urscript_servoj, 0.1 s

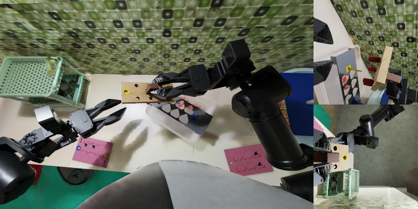R joints -5 -21 24 -115 -20 15 72, 284 86 269, -20 98 -1, 98 20 -1, 18. L joints 81 54 30 -133 37 -12 -23, 248 214 174, 58 -72 -38, -76 -65 7, 30. Camera 144 44 607, 26 8 -96, 6 -100 -6
servoj([-0.0839, -0.3723, 0.4163, -2.0098, -0.3544, 0.2600, 1.2554]) # right
rq_move(205) # right
servoj([1.4051, 0.9363, 0.5159, -2.3148, 0.6467, -0.2103, -0.4006]) # left
rq_move(172) # left

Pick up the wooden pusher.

servoj([0.1065, -0.3327, 0.2917, -2.0097, -0.5479, 0.4475, 1.1886]) # right
rq_move(255) # right
